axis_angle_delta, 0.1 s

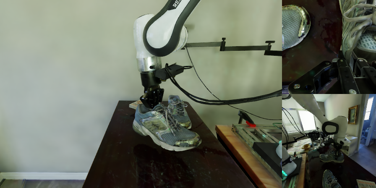R 452 -142 118, -14 3 -99, 56 83 -5, 14. Camera 465 387 377, 8 -94 -33, -100 -8 0

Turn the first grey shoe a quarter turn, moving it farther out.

position: 0.5 -0.4 0.0; rotation: 0.04 0.02 -1.00 14.0; gripper: 0.0
